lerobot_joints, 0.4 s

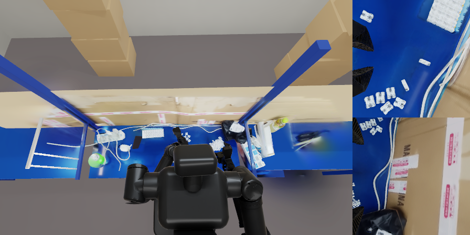R joints 59 -10 -2 -143 -6 25 3, 263 -221 183, 80 13 -59, 15 -99 -1, 95. L joints 7 2 -30 -104 69 35 82, 286 33 47, 23 11 -97, 41 -91 0, 28. Camera 15 55 1390, 34 0 -94, -2 -100 -1
{"right_j1.pos": 58.8, "right_j2.pos": -10.2, "right_j3.pos": -2.4, "right_j4.pos": -142.7, "right_j5.pos": -6.5, "right_j6.pos": 24.8, "right_j7.pos": 2.5, "right_grip.pos": 100, "left_j1.pos": 7.4, "left_j2.pos": 2.5, "left_j3.pos": -30.0, "left_j4.pos": -104.0, "left_j5.pos": 68.9, "left_j6.pos": 35.2, "left_j7.pos": 82.2, "left_grip.pos": 29}

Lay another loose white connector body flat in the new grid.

{"right_j1.pos": 58.8, "right_j2.pos": -10.2, "right_j3.pos": -2.4, "right_j4.pos": -142.7, "right_j5.pos": -6.5, "right_j6.pos": 24.8, "right_j7.pos": 2.5, "right_grip.pos": 100, "left_j1.pos": -14.2, "left_j2.pos": 0.6, "left_j3.pos": -56.2, "left_j4.pos": -83.5, "left_j5.pos": 85.9, "left_j6.pos": -4.2, "left_j7.pos": 89.7, "left_grip.pos": 30}
